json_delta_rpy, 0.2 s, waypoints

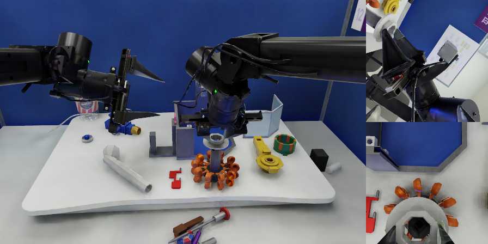R 345 -86 123, 50 1 -86, 0 -100 -1, 36. L 337 47 226, 6 -96 -26, 54 -18 82, 71. Camera -209 29 465, 88 -6 -48, -7 -100 0

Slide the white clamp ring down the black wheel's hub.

{"right": {"position": {"x": -1.4, "y": -1.0, "z": -2.2}, "rotation": {"roll": -0.2, "pitch": 0.1, "yaw": -0.4}, "grip": 0.00}, "left": {"position": {"x": -0.2, "y": -0.3, "z": -0.1}, "rotation": {"roll": 0.1, "pitch": 0.0, "yaw": 0.0}, "grip": 0.80}}
